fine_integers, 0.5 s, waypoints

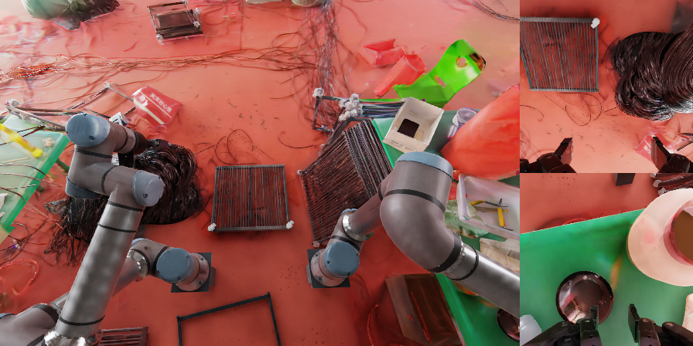R -164 -799 562, 0 0 -100, 99 -17 0, 38. L 368 364 717, 49 0 -87, -1 100 -1, 88. Camera -126 -25 1355, 50 1 -86, -3 -100 -3
-16446,-79915,56169,23988,20280,-42,3767,36751,36389,71658,-160,26306,-107,8758

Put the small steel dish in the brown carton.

-16796,-79563,50019,24067,20195,-43,3759,36753,36389,71661,-160,26305,-107,8760
